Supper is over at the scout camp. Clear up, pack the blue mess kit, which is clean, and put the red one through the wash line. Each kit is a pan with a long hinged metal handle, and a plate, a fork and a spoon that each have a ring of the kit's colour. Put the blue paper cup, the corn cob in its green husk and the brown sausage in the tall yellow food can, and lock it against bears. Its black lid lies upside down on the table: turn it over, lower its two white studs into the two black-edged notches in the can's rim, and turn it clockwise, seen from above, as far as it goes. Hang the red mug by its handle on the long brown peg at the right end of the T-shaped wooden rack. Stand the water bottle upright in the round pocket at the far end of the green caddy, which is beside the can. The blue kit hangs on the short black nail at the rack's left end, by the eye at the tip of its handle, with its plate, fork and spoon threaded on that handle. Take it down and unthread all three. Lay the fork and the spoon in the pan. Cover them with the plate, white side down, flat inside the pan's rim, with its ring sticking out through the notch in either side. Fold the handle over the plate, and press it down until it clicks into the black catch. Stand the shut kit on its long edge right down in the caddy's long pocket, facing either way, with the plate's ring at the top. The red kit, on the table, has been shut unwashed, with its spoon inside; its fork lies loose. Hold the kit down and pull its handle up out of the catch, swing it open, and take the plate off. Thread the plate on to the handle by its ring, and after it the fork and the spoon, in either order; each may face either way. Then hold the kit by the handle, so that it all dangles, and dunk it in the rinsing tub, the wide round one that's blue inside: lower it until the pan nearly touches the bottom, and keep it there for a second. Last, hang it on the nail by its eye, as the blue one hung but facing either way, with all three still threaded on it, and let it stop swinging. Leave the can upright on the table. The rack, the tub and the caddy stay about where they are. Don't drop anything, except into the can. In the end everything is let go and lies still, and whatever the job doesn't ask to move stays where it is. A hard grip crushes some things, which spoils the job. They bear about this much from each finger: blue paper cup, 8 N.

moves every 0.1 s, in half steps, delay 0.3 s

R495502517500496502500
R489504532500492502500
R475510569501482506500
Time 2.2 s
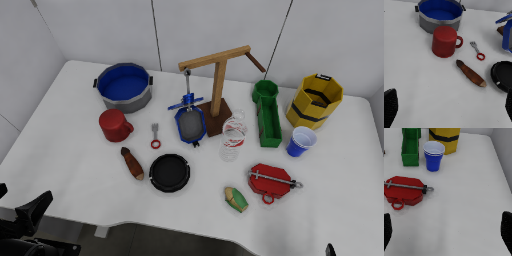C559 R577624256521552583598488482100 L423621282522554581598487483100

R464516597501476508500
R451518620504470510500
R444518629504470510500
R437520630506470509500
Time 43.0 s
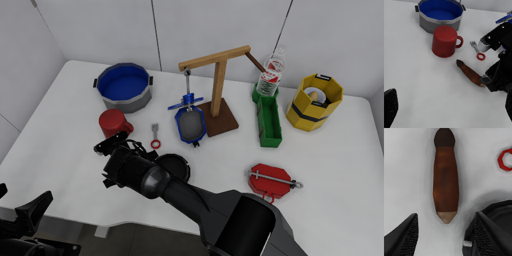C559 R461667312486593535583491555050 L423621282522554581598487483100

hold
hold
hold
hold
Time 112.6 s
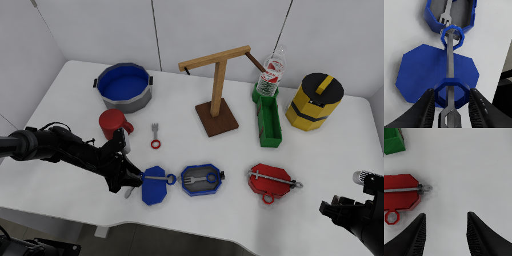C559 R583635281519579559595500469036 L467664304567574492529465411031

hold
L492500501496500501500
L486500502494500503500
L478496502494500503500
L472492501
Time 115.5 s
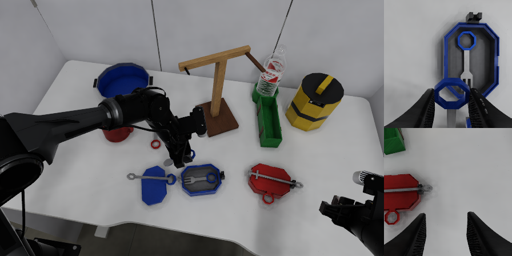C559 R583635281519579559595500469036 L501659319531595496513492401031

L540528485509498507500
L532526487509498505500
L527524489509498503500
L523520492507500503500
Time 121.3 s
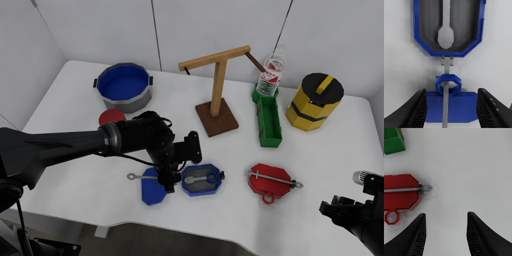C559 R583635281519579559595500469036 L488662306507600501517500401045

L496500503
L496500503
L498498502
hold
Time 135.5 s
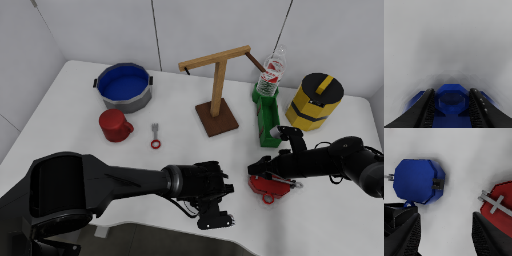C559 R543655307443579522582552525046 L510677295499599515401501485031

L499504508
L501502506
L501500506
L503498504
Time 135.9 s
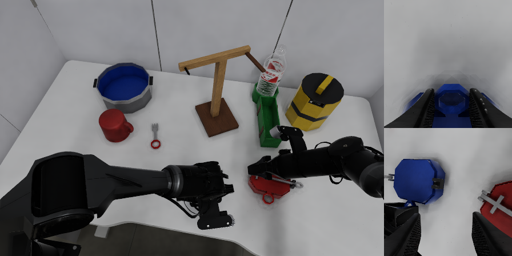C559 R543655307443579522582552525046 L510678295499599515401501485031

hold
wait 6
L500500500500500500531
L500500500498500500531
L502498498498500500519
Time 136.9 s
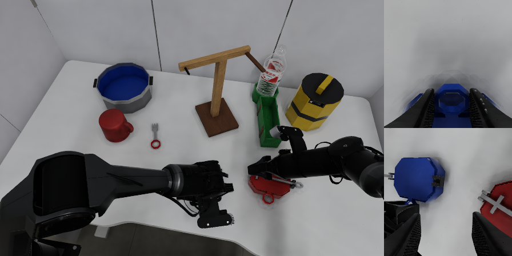C559 R543655307443579522582552525046 L510678296499599516401501485031

L501498496
L501498496
L499500494
L499500494
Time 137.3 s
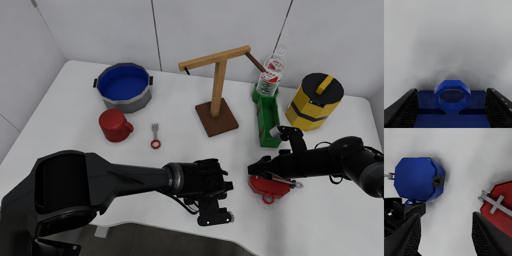C559 R543655307443579522582552525046 L510678297499599516401501484061

L501482492
L500466488
L496450487500498498495
L494438489500494498495
L479448497497478496495
L464460504495464495495
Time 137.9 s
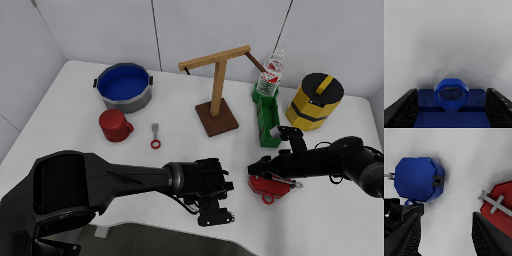C559 R543655307443579522582552525046 L510676297498599515401500484061

R489502496505504495500 L443468510490444491495
R476504490511506490500 L423470515488430492495
R452510478521514482500 L416470518488422492495
R434512470530518475500 L416470516488420490495
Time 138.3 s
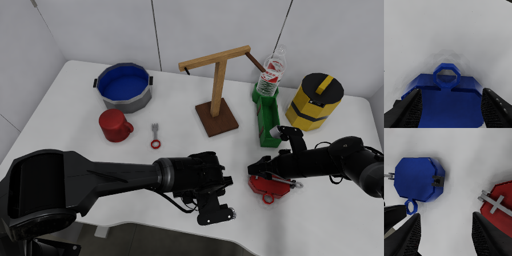C559 R543655307443579522582552525046 L507668296499599514403503474053

R430518467538522471500 L415470514488418490495
R434520468542526473500 L415470512488418488495
R444524469545526476500 L415470512490418488495
R450524470545526480500 L417470512490420488500
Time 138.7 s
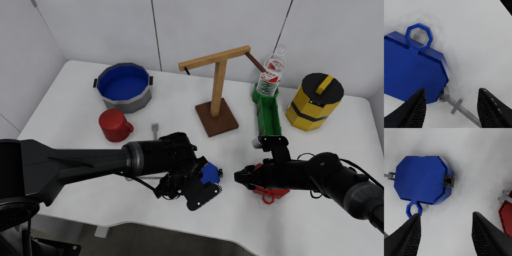C559 R535656304450581531586542528046 L496663299499600509419504441047

R458524468548522484500 L416472510490420488500
R462528468548520484500 L416472508490420488500
R469530471546520486500 L424476507492428489500
R473528474547518488500 L432478505492434491500
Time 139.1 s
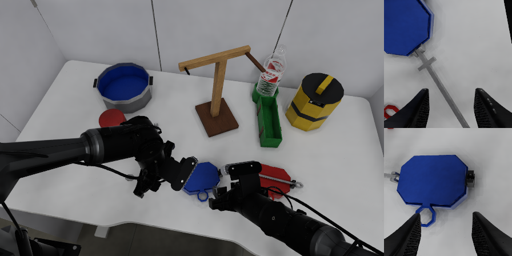C559 R521661296468576556594521526046 L480657302502600503458504410041

R485526480541516491500 L443482501493446493500
R491524483537514494500 L451486500495454493500
R499518492530512495500 L463490498495466495500
R502512500524510496500 L473494496495474497500
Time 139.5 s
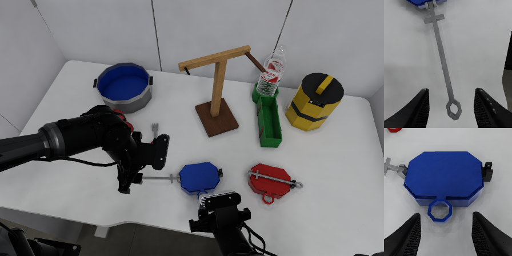C559 R513667290479563575597506522046 L468653304507600502495503400041

R501502504516506499500 L483498495496484499500
R501496504510504500500 L489500494498490498500
R501492504507502503500 L493500495498494500500
R501492504 L495500495
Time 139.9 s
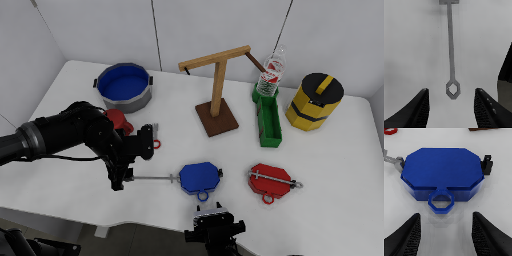C559 R513672288486553584599499517046 L463651304509600502513501401041

R501492506 L495500495
R503492506 L495500497
R503494504 L495500497
R502498502 L497502496
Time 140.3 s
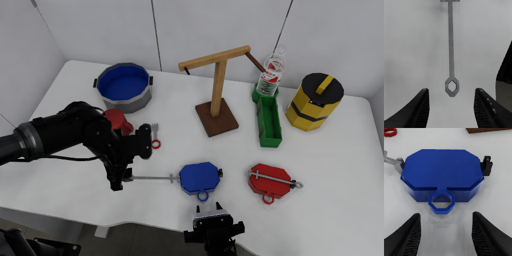C559 R513672288487551585599499516046 L463651304509600502515501401041

hold
hold
hold
hold
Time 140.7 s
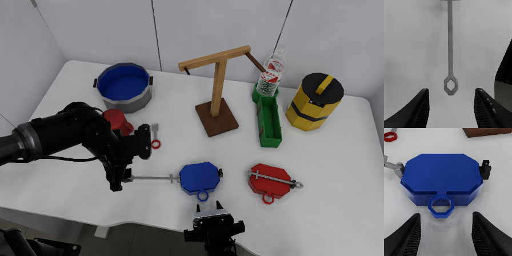C559 R513671289487549586599499516046 L462651304509600502516500401041

R496510513 L502516502500500500491
R490520526498502500500 L506534501500500500491
R484528539 L509552503500500500495
R478530548 L511566506
R481526542 L513558506
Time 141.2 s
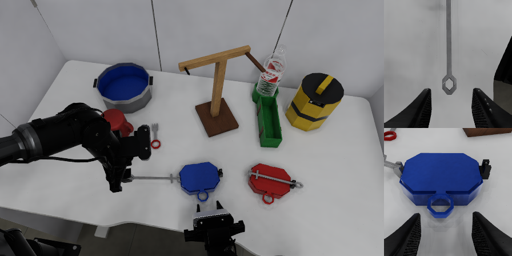C559 R513672289487549586599499516046 L462651303509600501516500401037

R484518535 L513546506
R487508520 L511526504
R490502512 L509514503
R493498507 L506508501
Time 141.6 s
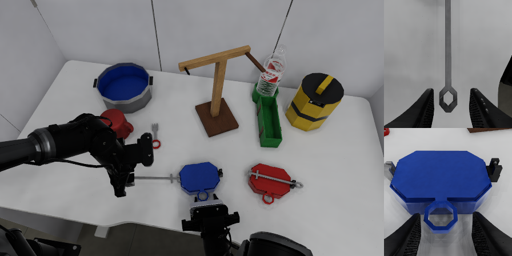C559 R511677296488551585599498515046 L462660303508600500517499401032

R493498505 L506506501
R493498505500500502460 L506506501502502500468
R493498505500500502460 L506506501502502500468
R497498505500500502469 L504504501500500500482
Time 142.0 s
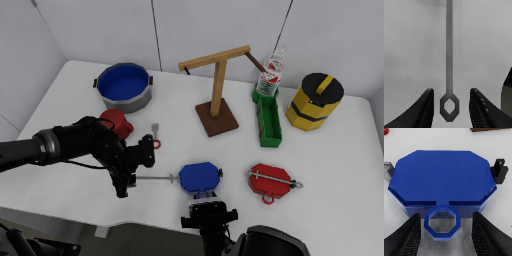C559 R511678297488551585599499515046 L462662303508600501517499402032

R496498503500500502470 L502504502500502500484
R496500501500500500469 L502502502500502500484
R498500500 L502502502500502500484
hold
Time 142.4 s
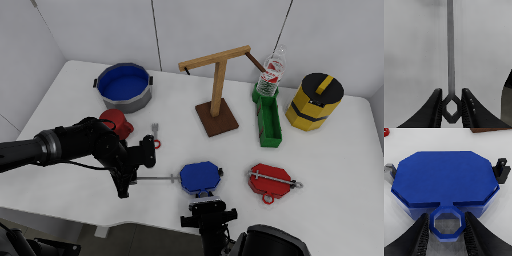C559 R510678298488550585599499515031 L463662303509600501518500402017

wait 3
L511488502501500496507
L521472503501498492500
L536454506502498488500
L550434508503498481500
L562426510504498477500
R496500499 L573420510506498475500
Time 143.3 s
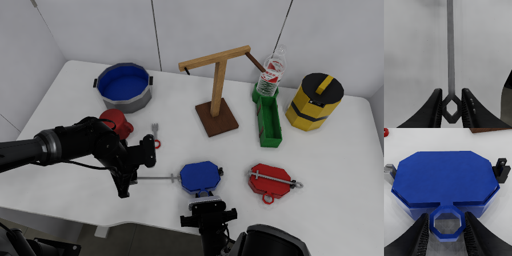C559 R510678298488550586599499514031 L463662304509600501518499402017

R496498499 L579424511506498473500
R493498497 L585428510505498471500
R493500497 L589438510505498471500
R493500497 L589448512504496473500
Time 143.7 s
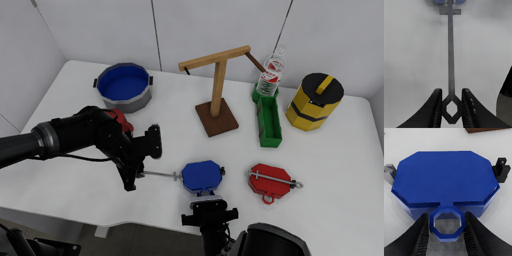C559 R511678298490550586599499513031 L470654306516599502518499402017

R493498497 L587460512502496475500
R495500497 L587470512502496477500
R496500499 L585480512503496479500
L584486514501496482500
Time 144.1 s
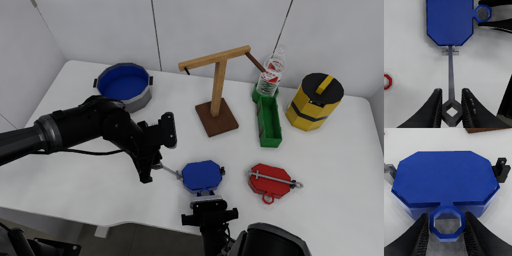C559 R511678298489550586599499513031 L483645308529596506517501401017

L580496515500496488500
L575504514499496494500
L573512514498496500500
R504500501 L569516515
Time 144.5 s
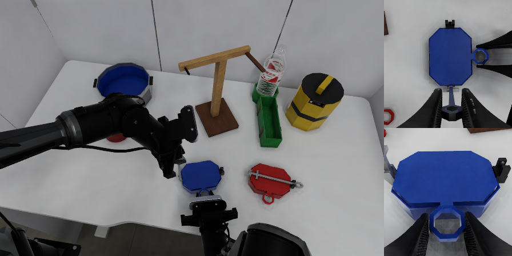C559 R510678298488550586599499514031 L498643310539592507517501401017

R506500501 L565520515497496507500
R506500501 L561524514498496511500
R506500501 L555528513498496512500
R504500501 L553532513498496512500
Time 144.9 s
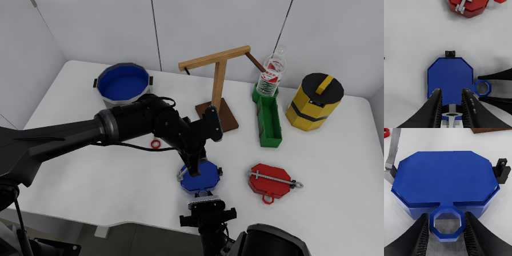C559 R510678298487550585599499515031 L511647313539592507517500401017

R504500501 L549536512498496511500
R504500501 L545538513498496511500
R504500501 L538538512497496509500
R504500501 L534538511499496508500
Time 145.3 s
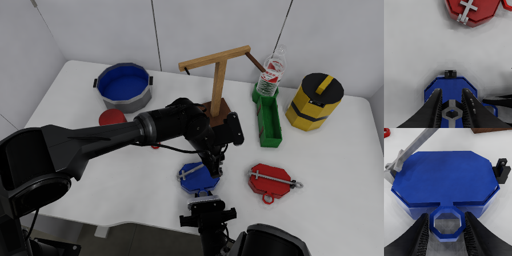C559 R510678298487550585599499515031 L521656314532595505517500401017

R504500501 L528532510499496506500
L524528510501496506500
L518520509501498504500
L516514510502498502500
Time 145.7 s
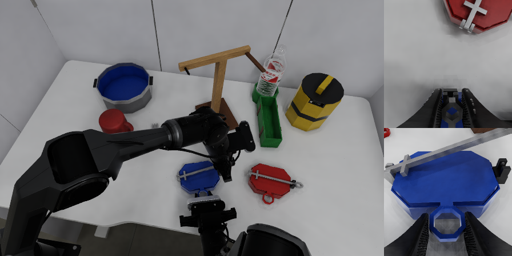C559 R510678298487550585599499515031 L527667315525597503518499402017

L514508510
L512504508502498500500
L512502508
L512504508504498499500
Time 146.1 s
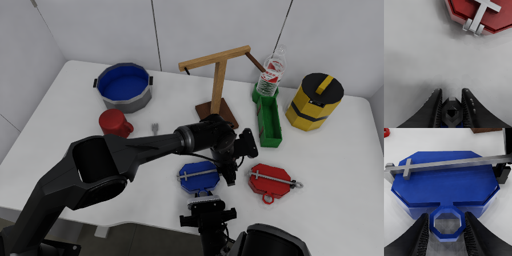C559 R510678298487550585599499515031 L528676316520598502518499402017

L510502509
L512500508504498499500
L510500509
L508498509
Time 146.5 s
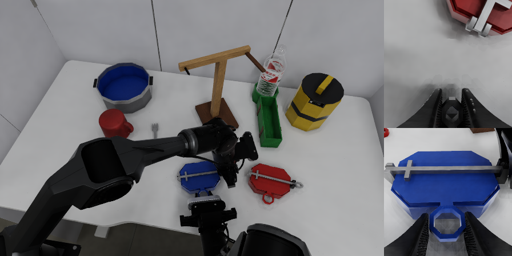C559 R510678298488550585599499515031 L529679316518598502518498402017

L505498507
L505498507
L505498507
L505498507
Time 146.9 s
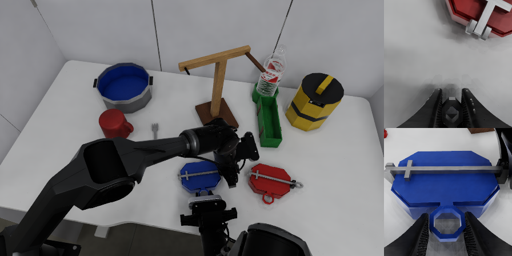C559 R510678298488550586599500514031 L529679316518598502517499401017

L505498507
L505498507
L505498507
L505498507
L505498507
L505498507
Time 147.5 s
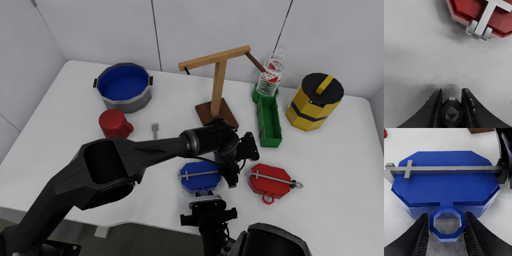C559 R510678298488550586599500514031 L529679316517598503518499402017

L505498507
L505498507502498498517
L505498505502498498517
L503494504502498498511
L499482504
L498482502
L498484502
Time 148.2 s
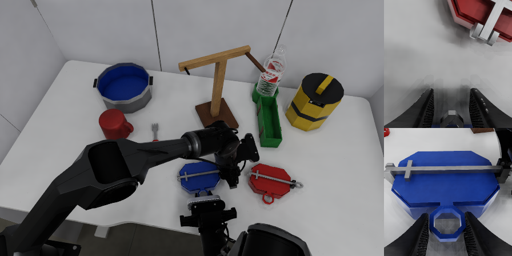C559 R510678298488551585599499515031 L530682316518598503518500402033

L498488500
L494478499
L491468497
R502490502492502501490 L482448501498500502540
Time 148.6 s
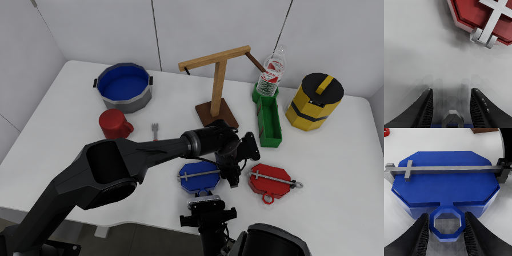C559 R510678298487551585599499515031 L531680317519598504519500402034

R501480506486502498490 L472432503498498502540
R501470508477500496490 L452436518498496500540
R502462512473500494490 L435446533498494500533
R500460514473502496490 L404464546498492500520
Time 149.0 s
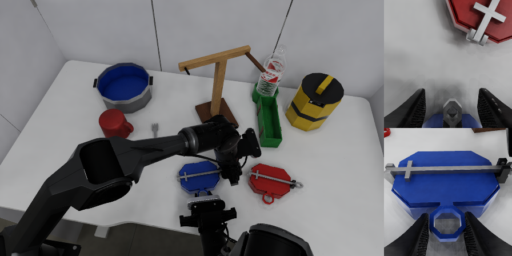C559 R510678298487552584599500516031 L530674316520598504519500402057

R498460514475502498490 L383474552498490500507
R504460512479502510490 L375482551498490498500
R512460510483504519490 L375486551497490494500
R517460507485508531490 L375492551499492494500
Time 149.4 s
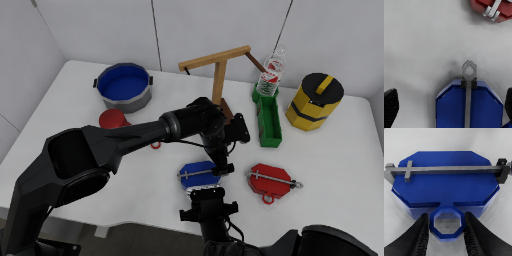C559 R510673298489565575599499515031 L519664321520598505522501403099

R523464504488512535490 L374496549499492494500
R523468502486514539490 L374496549499492494500
R519468503485516541490 L376496549501490494500
R515468506483518541490 L376492547501490494500
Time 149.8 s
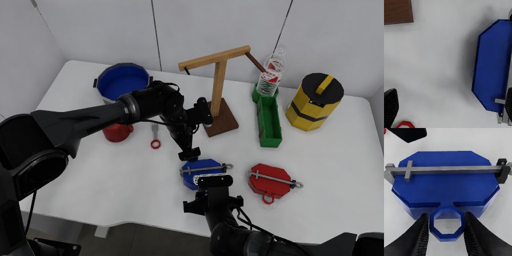C559 R513668299485572568599510512031 L497661330521598505529499404099

R513466506483520541490 L374490547503490493500
R511468506480522540490 L373486543503490493500
R509468507478522540490 L375482541505490493500
R509470507478524538490 L374482537505490493500
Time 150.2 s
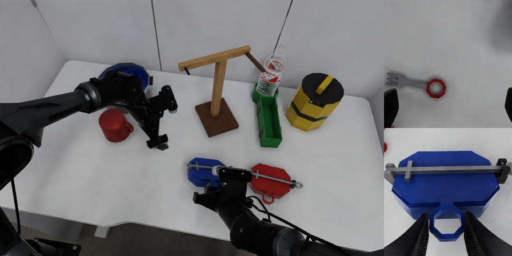C559 R516664299475574563595533499031 L476659338523597507534499406099

R508468509476524538490 L376484533503490493500
R504466512476524536490 L387492527501492494500
R502464514475526535490 L396502519499494492500
R502464512475526533490 L417514512497496492500
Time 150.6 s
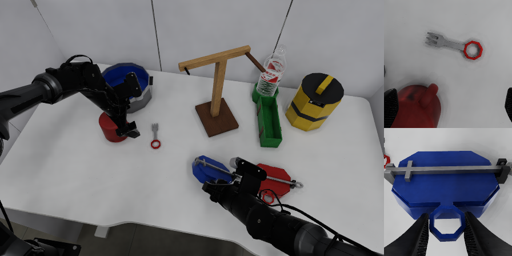C559 R519661299468576556584550480031 L455655346526596513541501409099

R504464510473528531490 L435524509497496492500
R505466507470528529490 L458528505495498495500
R509468505470526525490 L474534502493498495500
R509468505469526523490 L487528496493500497500
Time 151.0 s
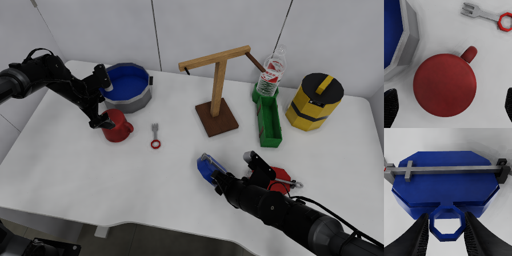C559 R520659299463579549570559458031 L437654352528594518546503411099

R509468505469526523490 L495520495493500497500
R511470502469526521490 L499514494493500497500
R512470502467526520490 L501514494493500497500
R512472502464526518490 L501514496495500497500
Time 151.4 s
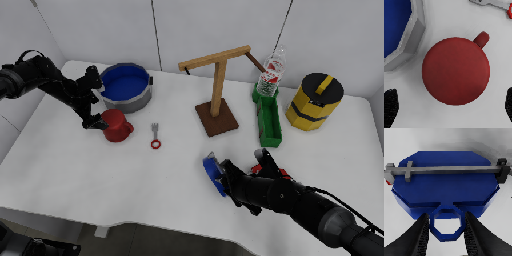C559 R522656299459582540553557437031 L433656352529594517546502411099

R514474500464526516490 L501512496
R514480500460526515490 L502510498
R516484499458526515490 L501506496
R516488501456526513490 L501504496
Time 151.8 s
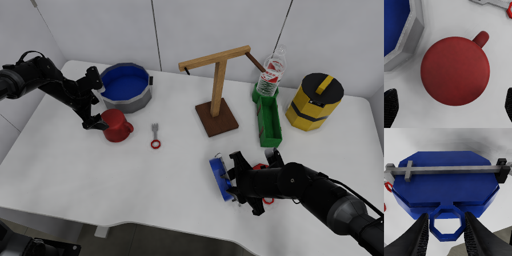C559 R524653298456585530536547420031 L433657352529594516546501411099

R516492501453526512490
R515496506453524512490
R513500506453522510490
R509506507459516509490
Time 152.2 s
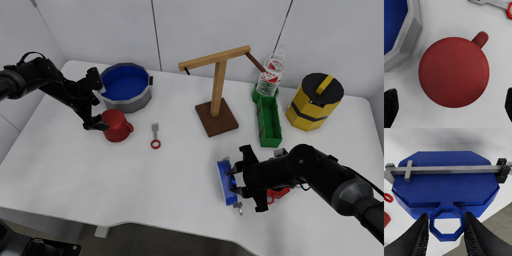C559 R527652298454587517520529406031 L433658352530594515546500411099

R507508507465514508490
R505514503477508506490
R500520502487504504490
R498520500493502505490
